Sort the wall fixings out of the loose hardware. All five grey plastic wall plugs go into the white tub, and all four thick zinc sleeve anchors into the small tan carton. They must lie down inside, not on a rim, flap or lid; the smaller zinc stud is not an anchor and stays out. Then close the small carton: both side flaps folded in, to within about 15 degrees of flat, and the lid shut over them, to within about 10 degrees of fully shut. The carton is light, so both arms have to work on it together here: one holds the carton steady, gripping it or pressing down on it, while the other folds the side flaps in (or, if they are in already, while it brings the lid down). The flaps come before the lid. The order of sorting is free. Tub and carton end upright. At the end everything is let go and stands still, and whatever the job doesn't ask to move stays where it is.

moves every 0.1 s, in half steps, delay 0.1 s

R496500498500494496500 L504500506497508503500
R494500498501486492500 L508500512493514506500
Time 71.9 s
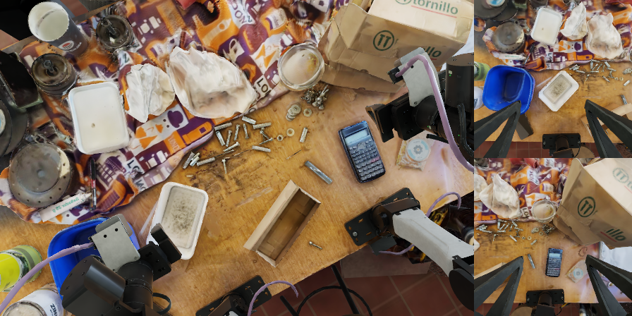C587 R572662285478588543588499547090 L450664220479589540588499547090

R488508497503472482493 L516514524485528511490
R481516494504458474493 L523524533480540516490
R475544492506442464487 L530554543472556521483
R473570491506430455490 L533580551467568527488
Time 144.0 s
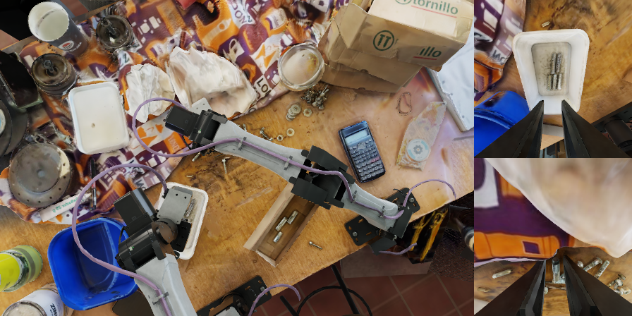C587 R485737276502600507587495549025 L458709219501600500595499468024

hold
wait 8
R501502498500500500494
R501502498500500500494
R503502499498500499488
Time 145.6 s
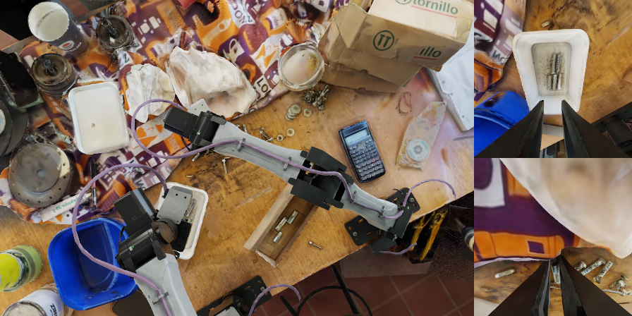C587 R484738276502600507587495550013 L458709219501600500595499468024

R506502500
R505502498499500497488
R505500498499500497488
R505500498499500497490
R505500498499500497490
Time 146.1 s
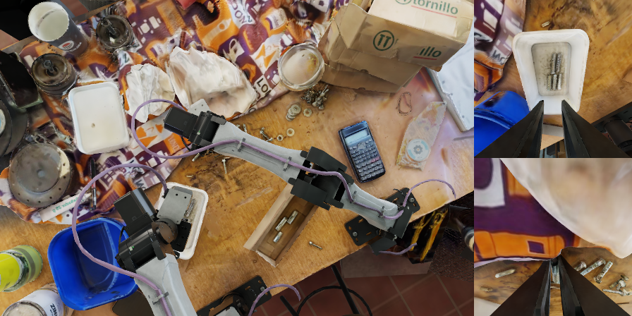C587 R484738275502600507587495550011 L458709219501600500595499468024

R505500498499500497490
R505484498
R505466498
R509436493499496497490
R503408493501490503490
R510386480503472508490
R519368469505456513490
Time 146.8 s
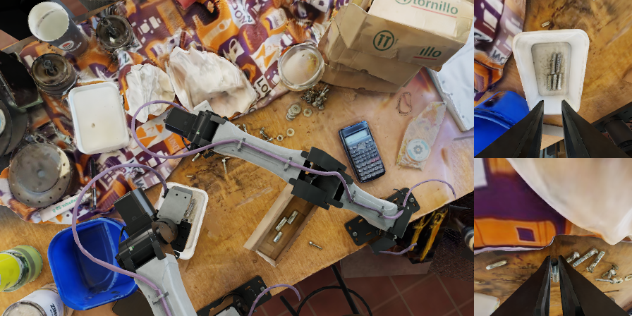C587 R488736273509600503585491552011 L458709219501600500595499468024

R539342447506434516490
R545326430507416520490
R557336409506400522490
R568356399507392520490
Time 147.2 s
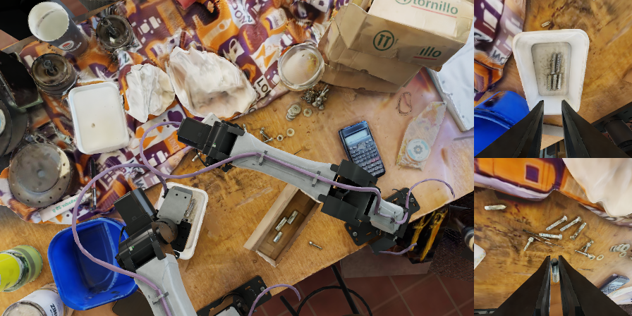C587 R499720264509600503566491575011 L458709219501600500595499468024

R581384389505390519490
R582402387507390520490
R579420390507396520490
R575432393506400522490
